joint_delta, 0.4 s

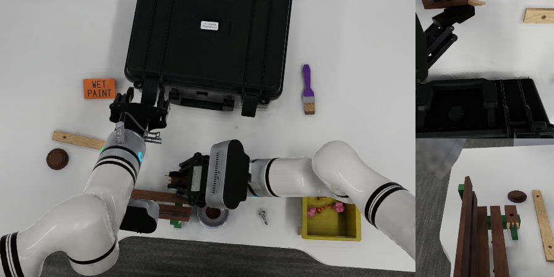R joints 48 114 -156 -37 -36 -34 70, 294 71 59, 1 74 -67, 100 0 1, 17. L joints -25 -108 145 98 17 -69 103, 411 132 147, 74 -3 -67, 3 100 0, 47. Camera 156 3 975, 23 2 -97, 10 -99 0

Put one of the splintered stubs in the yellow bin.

R509455475414493539553483 L500500500500500500500501
